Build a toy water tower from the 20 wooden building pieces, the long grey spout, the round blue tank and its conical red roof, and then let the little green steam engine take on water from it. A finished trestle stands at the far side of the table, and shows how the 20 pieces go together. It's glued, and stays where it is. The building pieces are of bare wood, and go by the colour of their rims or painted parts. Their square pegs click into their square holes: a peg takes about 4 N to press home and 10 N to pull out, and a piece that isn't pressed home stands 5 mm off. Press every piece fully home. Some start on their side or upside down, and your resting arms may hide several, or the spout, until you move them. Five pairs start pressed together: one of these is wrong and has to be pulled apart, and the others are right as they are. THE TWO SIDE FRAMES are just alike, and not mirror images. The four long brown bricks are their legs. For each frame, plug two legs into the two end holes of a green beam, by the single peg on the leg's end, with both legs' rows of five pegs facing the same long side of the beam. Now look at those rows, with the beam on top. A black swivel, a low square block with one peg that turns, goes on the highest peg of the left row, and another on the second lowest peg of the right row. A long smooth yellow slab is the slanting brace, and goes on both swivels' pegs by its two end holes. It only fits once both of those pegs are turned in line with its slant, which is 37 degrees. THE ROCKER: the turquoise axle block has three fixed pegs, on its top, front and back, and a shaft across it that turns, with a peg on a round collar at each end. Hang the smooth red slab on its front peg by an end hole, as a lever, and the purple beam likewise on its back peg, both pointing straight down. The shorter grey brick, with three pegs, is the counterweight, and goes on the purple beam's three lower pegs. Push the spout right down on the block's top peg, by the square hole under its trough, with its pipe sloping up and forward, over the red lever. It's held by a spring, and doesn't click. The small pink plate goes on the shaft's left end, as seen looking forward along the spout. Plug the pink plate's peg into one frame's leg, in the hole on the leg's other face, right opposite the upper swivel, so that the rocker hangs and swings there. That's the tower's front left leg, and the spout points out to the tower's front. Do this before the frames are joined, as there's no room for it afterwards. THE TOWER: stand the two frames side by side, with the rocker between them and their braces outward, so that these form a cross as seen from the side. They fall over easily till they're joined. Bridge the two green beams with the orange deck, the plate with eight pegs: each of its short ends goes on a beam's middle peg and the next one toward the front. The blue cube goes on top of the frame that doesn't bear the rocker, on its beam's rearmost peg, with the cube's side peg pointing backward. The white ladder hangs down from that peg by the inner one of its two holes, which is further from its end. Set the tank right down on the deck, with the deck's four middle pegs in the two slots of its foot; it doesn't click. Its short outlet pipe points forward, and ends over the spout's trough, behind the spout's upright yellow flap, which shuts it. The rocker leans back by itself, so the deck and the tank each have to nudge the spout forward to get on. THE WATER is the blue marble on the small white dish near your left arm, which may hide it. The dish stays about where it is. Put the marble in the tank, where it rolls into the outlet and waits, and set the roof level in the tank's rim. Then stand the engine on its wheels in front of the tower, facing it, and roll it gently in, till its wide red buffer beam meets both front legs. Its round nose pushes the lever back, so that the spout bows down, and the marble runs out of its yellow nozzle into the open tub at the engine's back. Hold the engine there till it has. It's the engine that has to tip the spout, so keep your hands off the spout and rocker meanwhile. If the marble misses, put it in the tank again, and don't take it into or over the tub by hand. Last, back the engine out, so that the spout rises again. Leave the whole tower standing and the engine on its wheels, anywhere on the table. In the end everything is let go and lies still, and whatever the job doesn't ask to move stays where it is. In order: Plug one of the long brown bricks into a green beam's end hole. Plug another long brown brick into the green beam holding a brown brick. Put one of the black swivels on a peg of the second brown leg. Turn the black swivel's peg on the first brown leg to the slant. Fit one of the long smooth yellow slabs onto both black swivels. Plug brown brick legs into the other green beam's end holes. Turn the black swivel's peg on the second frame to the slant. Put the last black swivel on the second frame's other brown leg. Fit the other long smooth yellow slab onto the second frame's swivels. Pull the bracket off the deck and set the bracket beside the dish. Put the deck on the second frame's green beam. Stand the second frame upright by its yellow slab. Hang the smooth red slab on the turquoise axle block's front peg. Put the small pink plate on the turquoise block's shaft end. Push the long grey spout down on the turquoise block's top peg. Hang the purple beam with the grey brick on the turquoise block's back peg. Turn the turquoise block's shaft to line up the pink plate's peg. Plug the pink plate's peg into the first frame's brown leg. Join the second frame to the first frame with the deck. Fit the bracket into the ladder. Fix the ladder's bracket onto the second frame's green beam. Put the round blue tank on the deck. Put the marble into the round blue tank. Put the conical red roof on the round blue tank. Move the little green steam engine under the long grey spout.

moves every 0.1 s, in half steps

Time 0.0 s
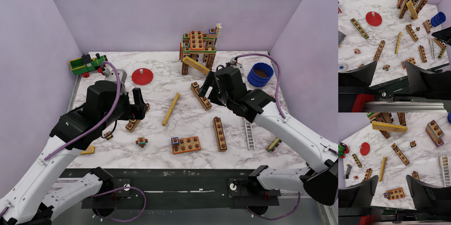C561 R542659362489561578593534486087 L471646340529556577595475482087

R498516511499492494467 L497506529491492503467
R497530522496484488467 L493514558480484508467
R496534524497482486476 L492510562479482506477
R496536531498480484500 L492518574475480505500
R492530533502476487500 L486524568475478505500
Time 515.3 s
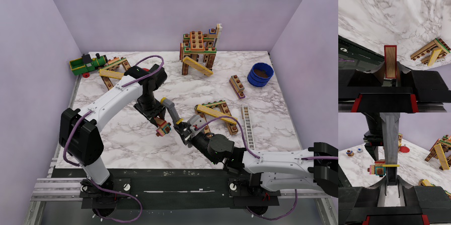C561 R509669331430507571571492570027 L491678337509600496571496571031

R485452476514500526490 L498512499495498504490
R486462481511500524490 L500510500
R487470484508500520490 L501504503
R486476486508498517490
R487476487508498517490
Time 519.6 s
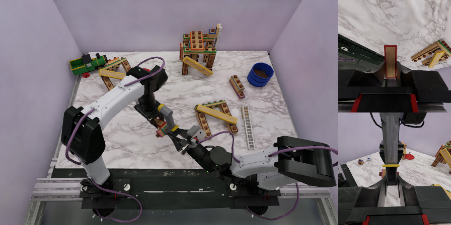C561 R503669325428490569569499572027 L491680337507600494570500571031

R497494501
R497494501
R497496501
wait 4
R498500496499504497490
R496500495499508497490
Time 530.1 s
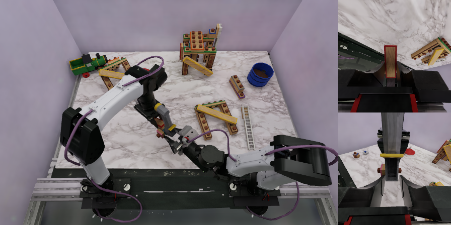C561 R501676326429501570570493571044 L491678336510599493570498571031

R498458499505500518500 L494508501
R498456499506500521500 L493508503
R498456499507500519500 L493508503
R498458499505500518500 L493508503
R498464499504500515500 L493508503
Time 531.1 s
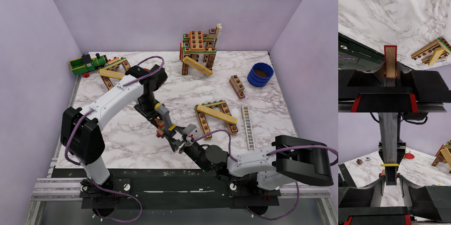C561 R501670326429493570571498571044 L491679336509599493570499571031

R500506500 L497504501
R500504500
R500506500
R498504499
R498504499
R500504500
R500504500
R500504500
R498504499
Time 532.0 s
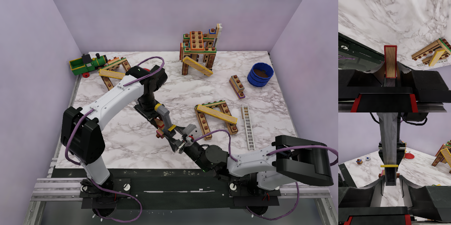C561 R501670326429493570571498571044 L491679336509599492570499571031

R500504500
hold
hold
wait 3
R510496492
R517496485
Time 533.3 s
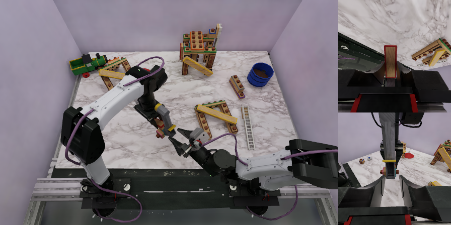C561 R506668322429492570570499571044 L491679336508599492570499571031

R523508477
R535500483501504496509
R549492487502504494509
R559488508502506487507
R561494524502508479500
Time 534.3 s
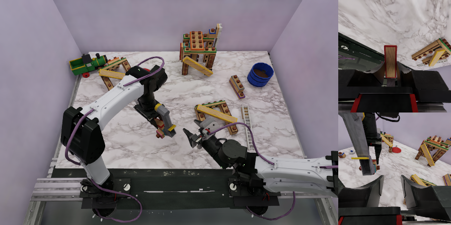C561 R520667332439505579578487561053 L491679336508599492570499571031

R496512564495504468500
R505516573491508467500
R508522570489506466500
R511520570488506468500
R519520573486506471500
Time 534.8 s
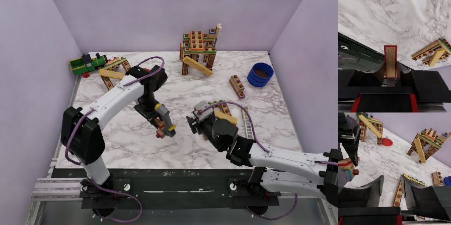C561 R525671347449521584580477555053 L491679336508599492570499571031

R524522569483504472500
R527520571482506473500
R533520570481506475500
R537522568478506476500
R542524566477506477500
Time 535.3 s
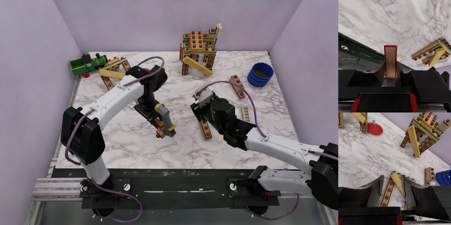C561 R534675361461538584581472551053 L491679336508599492570499571031

R547524567476506479500
R548524565473506482500
R549524564472506484500
R553522561473506487500
R555522558473506490500
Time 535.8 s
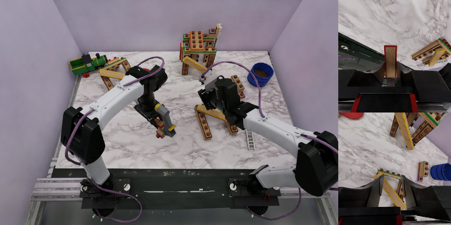C561 R547679373474554580584472547053 L491679336508599492570499571031

R556524556472506491500
R558524553473506494500
R562524551472506496500
R564524548472506496500
R568524543472506498500
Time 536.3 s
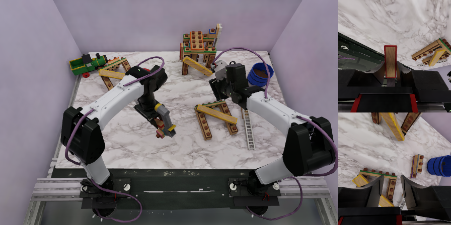C561 R561683384483568572588477542053 L491679336508599492570499571031

R568524538473506501500
R570526532472506503500
R572526529472506506500
R573526527472506506500
R574526523473506508500
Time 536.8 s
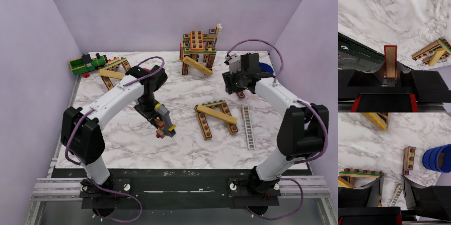C561 R578687390488578562592485536053 L491679336508599492570499571031

R575526517473506511500
R570526510475506512500
R560524507478504512500
R546522507481502511500
R528526509484500509500
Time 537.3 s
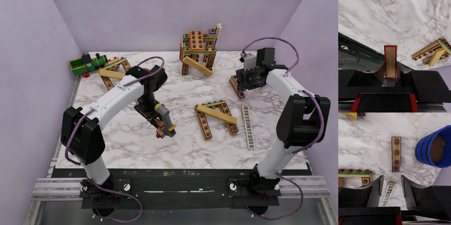C561 R593691392489584552596494529053 L491679336508599492570499571031

R516528508488498507500
R509530508491496506500
R505526511494496506500
R507522514497496505500
R508518517497498505500
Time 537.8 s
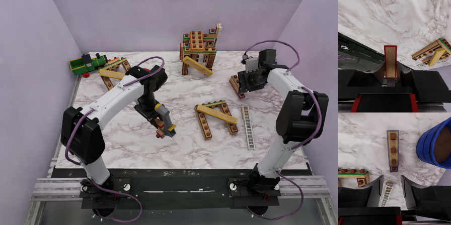C561 R595696392488587548596498528053 L491679336508599492570499571031

R507516519
R507514519
R506512516
R503508517
R501506517
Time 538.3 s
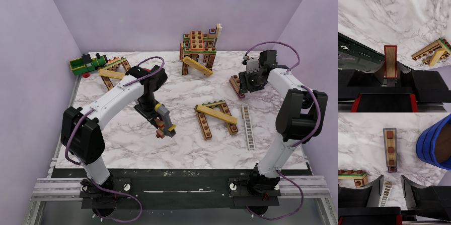C561 R597697392488588547596499527053 L491679336508599492570499571031

R499504516
R498504518
R499502516
R499500512
R500496507
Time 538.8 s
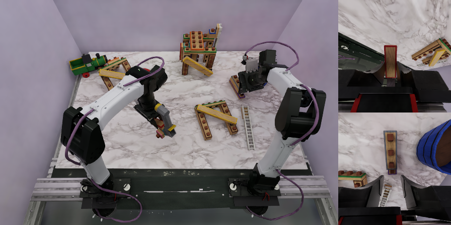C561 R596698393486587546596500529053 L491679336508599492570499571031

R501496506
R501496503
hold
hold
R496516507
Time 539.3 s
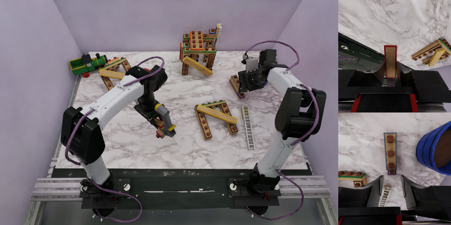C561 R596698394486587547596500529053 L491679336508599492570499571031

R492530512500498500500
R491532511
R489538509
R490534508
R490534508
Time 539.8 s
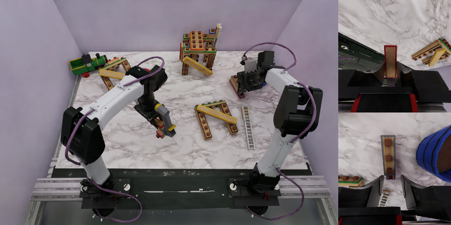C561 R597702397486586548596500529053 L491679336508599492570499571031

R489530502
R488528499
R488528497
R488530497
R487536494
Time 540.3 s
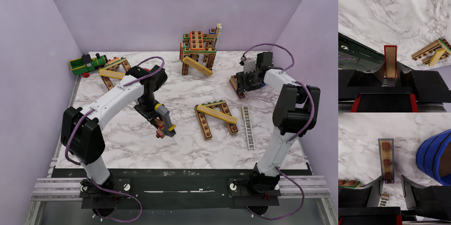C561 R597705399486586550596499529053 L491679336508599492570499571031

R487536491
R485530490
R486524488
R486522486
R485522483494498501500
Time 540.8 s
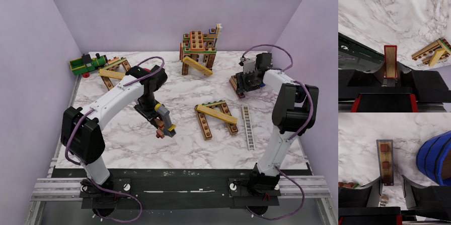C561 R597706400486585550596499529053 L491679336508599492570499571031

R485522483494498501500
R485522483493498500500
R487520484493498500500
R492514487
R498510489
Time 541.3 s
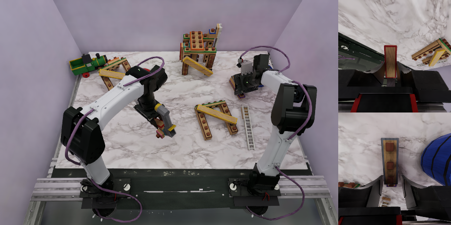C561 R595708399485586548595500531053 L491679336508599492570499571031

R503508492
R502502497
hold
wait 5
R503500499500502500460
R501500498500502500460
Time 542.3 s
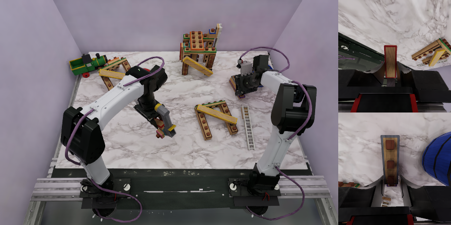C561 R595709398485587548595500531036 L491679336508599492570499571031

R501500498500502500460
R501500498500502500470
R501500498500502500470
R501500498500502500470
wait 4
R498474499 L522510514512500489490
R498448499 L544518532523500479490
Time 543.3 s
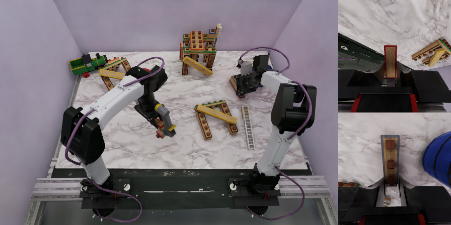C561 R595709398485587548595500530031 L491681336509599493570498571031

R484422494505506511490 L558520543532500471490
R471398490509510516490 L568508553539498463490
R466394494512510518490 L563496549535498466490
R451382498522510524490 L566486549536496464490
R435384493525510531490 L568482550534498463490
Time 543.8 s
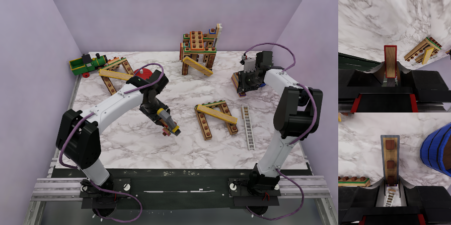C561 R592700395484585549597506522031 L498686342522597510569478569031

R433402489521510533490 L563482542532498463490
R429398491524510535490 L565476543533498462490
R426392496528510540490 L567470544534498460490
R433400496528508538490 L563466539533500462490
R430392494529508539490 L564458538534500460490
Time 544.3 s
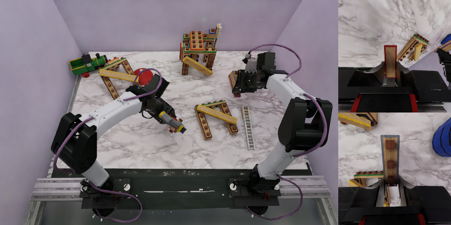C561 R582690388474579555597522513031 L505687347535591523564458565031

R428388493530508542490 L564452538536500457490
R432396493529506539490 L562450534534500460490
R430392487527504542490 L563444532536502457490
R429390484528502545490 L563436532537502455490
R435398483526502541490 L558436529535502458490
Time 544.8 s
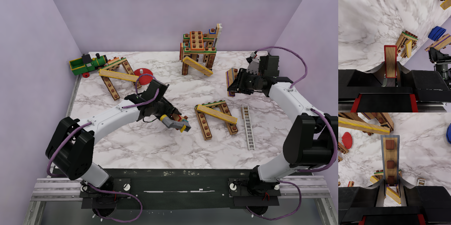C561 R572680382464569563591541506031 L511686350549580536556440557031

R433396475524500543490 L556428525536504457490
R431392471526498544490 L557420523538504453490
R435398471524496543490 L551422517535504454490
R435398464523496544490 L549416513535504454490
R434396461522494546490 L547408512538506453490
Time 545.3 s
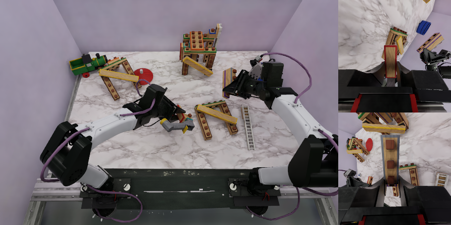C561 R563670374454557568580560504031 L516682351560565545546425547031

R439404462520494542490 L544408510537506455490
R439404455519490544490 L541404503538508453490
R441402449521490545490 L539400499539508452490
R445412449518488541490 L535402497537508452490
R445410442517486543490 L530394491539508452490
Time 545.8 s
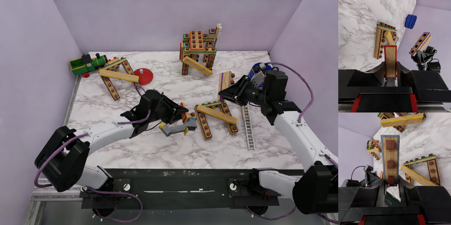C561 R555662363442544569564577504031 L519676350571548552534412534031

R446408437516484544490 L526388486540508450490
R451418441516486542490 L523390484538508453490
R452420432513482542490 L518384476539510452490
R452420427513480542490 L513382473540510450490
R459426432512480539490 L510388471538510453490
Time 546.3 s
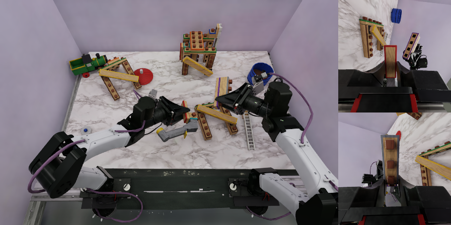C561 R549656352433532567546589504031 L520668346578529555520405522031

R460430426511478538490 L504388464539512452490
R464432428510478535490 L503386463538512453490
R465438429509478533490 L499390461537510455490
R473444443511480527490 L501398467532510459490
R473450453512482522490 L505404467530508462490
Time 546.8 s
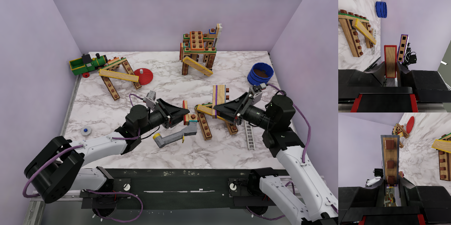C561 R543650339423518561526597504031 L519660341584508554504400507031

R472456462512486518490 L505412470528508466490
R472460467512486515490 L505420470525508469490
R475460469513488513490 L502424475523506472490
R483460479516492513490 L502428479520504473490
R483462482515494510490 L502432479519504474490
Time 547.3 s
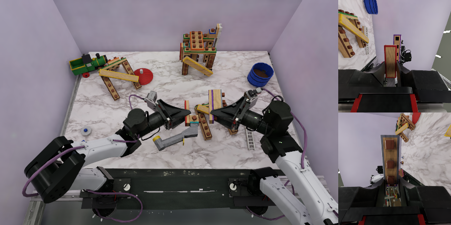C561 R539650334418514556518598502031 L520655338585498552497400501031

R485462483515494510490 L502434479518504476490
R485460483516494508490 L502438479518502476490
R489462488516496508490 L499442483517502478490
R491466492517496507490 L497446486514502478490
R495466497518498505490 L496448492512500482490
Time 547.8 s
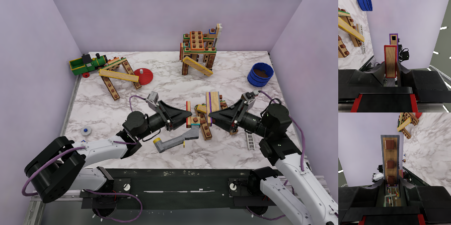C561 R537649331416512553515599501031 L521652335586492550493400497031

R497466498518498505490 L496452495511500483490
R497466498519498503490 L496454495511500483490
R497466498519498503490 L496454495511500483490
R498470496518498502490 L496454495511500483490
R499476497513498502490 L496458495510500485490
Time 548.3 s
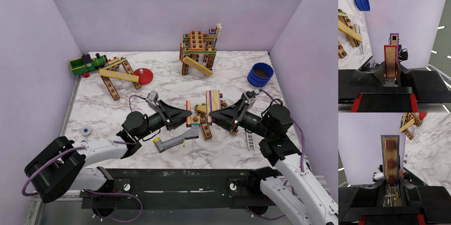C561 R537647331416508554513599506031 L521650335586489550490401495031

R498484499509498501490 L496466495508500488490
R500490500 L498474496507500490490
R500494500 L498482499506500494490
L500492500
hold
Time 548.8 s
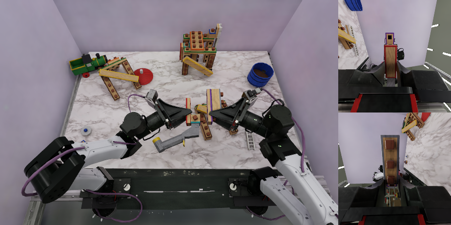C561 R537645331416506554512599508031 L520646334585482549484402492031

L502504501
L502506501
L502506501
R500496500 L502506501
R500496500 L502504501
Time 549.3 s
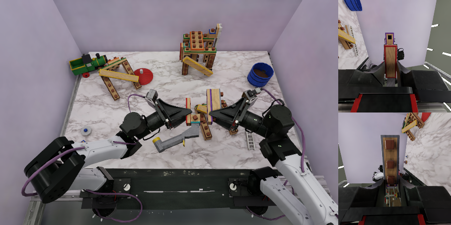C561 R537645331416506554513599509031 L520646334585482549484402491031

L502504501
L502504501
L502506501
L502504501
L502504501
L502504501
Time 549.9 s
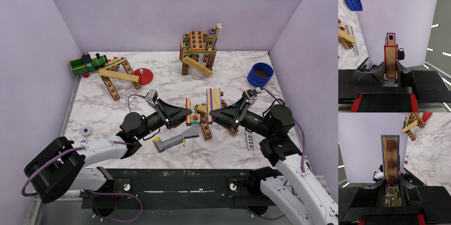C561 R537644331416505553512599510031 L520646334585483549485402492031

hold
hold
hold
hold
hold
R497498493499502494490 L500496500
